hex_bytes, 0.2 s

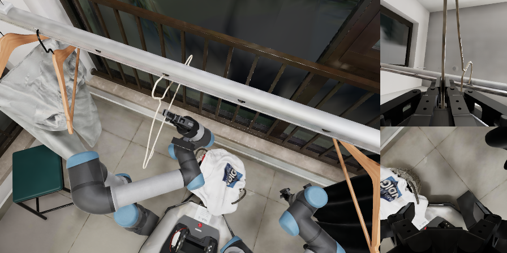R 458 1184 145, 1 100 1, 45 0 -90, 85. L -74 715 380, -50 -86 -4, 78 -43 -46, 5. Camera 1942, 0 91 42, 100 0 0

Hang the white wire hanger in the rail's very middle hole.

8008008008008008000048A29A4764800800800FFC
